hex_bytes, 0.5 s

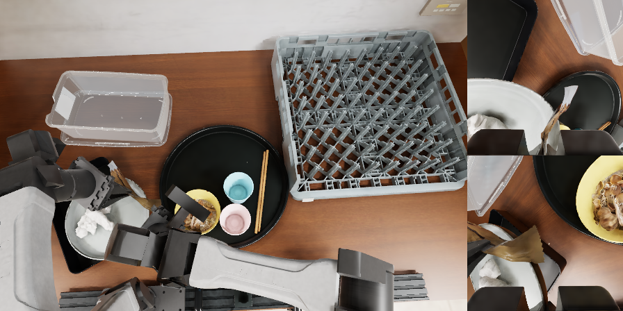R -210 649 54, -42 81 40, 69 57 -44, 5. L -243 627 155, 21 93 32, 54 -38 75, 5. Camera 794, 0 93 36, 100 0 0

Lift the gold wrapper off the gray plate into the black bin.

7FE7FB800800800800FFF8C78366D07FB8057F8FFF
